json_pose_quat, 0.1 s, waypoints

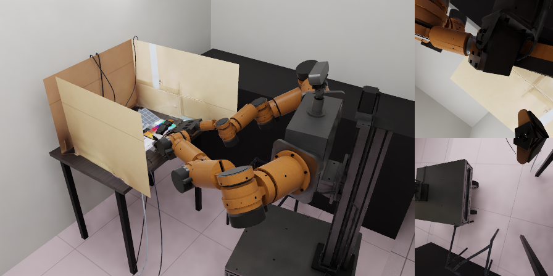R 712 -85 34, -26 21 -94, -71 63 33, 150, tips -94 -45 167, -184 -207 115, -161 -230 108, -37 -90 43, -19 -109 35. L 780 -75 158, 4 -94 33, 11 -33 -94, 151, tips -95 47 167, -184 208 114, -160 229 103, -37 91 41, -19 109 34. Base. Camera -137 1368 1267, 36 -74 -56, -90 -44 0
{"right": {"position": [0.712, -0.085, 0.034], "rotation": [0.076, 0.406, -0.898, -0.149], "gripper": 0.150, "thumb": [-0.094, -0.045, 0.167], "index": [-0.184, -0.207, 0.115], "middle": [-0.161, -0.230, 0.108], "ring": [-0.037, -0.090, 0.043], "little": [-0.019, -0.109, 0.035]}, "left": {"position": [0.780, -0.075, 0.158], "rotation": [0.056, 0.016, 0.577, -0.815], "gripper": 0.151, "thumb": [-0.095, 0.047, 0.167], "index": [-0.184, 0.208, 0.114], "middle": [-0.160, 0.229, 0.103], "ring": [-0.037, 0.091, 0.041], "little": [-0.019, 0.109, 0.034]}, "base": [0.000, 0.000, 0.000]}

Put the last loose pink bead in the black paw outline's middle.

{"right": {"position": [0.712, -0.085, 0.030], "rotation": [0.075, 0.406, -0.898, -0.149], "thumb": [-0.094, -0.046, 0.167], "index": [-0.183, -0.206, 0.116], "middle": [-0.161, -0.230, 0.107], "ring": [-0.038, -0.091, 0.042], "little": [-0.019, -0.109, 0.034]}, "left": {"position": [0.780, -0.075, 0.154], "thumb": [-0.094, 0.046, 0.167], "index": [-0.183, 0.207, 0.115], "ring": [-0.037, 0.091, 0.042], "little": [-0.019, 0.110, 0.034]}, "base": [-0.002, 0.000, 0.001]}
